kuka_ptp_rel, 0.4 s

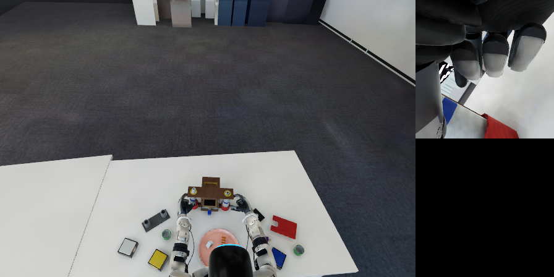R joints -25 -22 18 35 -4 3 1, 409 -95 76, 28 86 -42, -95 30 -2, 43, tips -15 -69 126, -15 -126 125, -1 -82 78, 13 -84 73, 29 -89 66. L joints -20 8 -4 21 4 19 10, 422 107 89, 68 -74 0, 73 68 -5, 33, tips 20 69 134, 18 114 133, 20 80 82, 32 83 74, 44 86 63. Camera -127 66 1125, 68 -3 -73, -1 -100 3

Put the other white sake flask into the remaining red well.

R: GRIP(46.9)
L: PTP_REL {A1 -0.81, A2 -0.77, A3 0.72, A4 5.75, A5 -0.85, A6 -7.38, A7 0.06}
L: GRIP(0.0)
